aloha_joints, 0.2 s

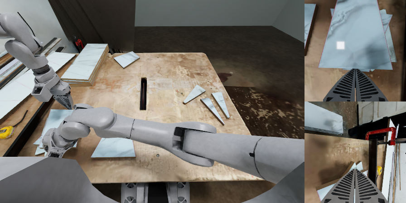R joints -39 16 -78 -77 -62 8 53, 86 472 92, 1 71 -70, -1 70 71, 0. L joints -39 63 134 -73 66 -69 -7, 316 479 98, -2 0 -100, 0 100 0, 0. Base. Head 0 48. Camera -107 24 635, 66 0 -75, 0 -100 0
[-0.687, 1.107, 2.334, -1.267, 1.144, -1.207, -0.123, 0.00, -0.685, 0.279, -1.364, -1.346, -1.085, 0.148, 0.925, 0.00, 0.000, 0.000, 0.000, 0.000, 0.846]

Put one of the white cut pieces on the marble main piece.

[-0.678, 1.107, 2.337, -1.258, 1.163, -1.216, -0.104, 0.00, -0.650, 0.292, -1.404, -1.316, -1.060, 0.118, 0.901, 0.00, 0.000, 0.000, 0.003, 0.000, 0.844]
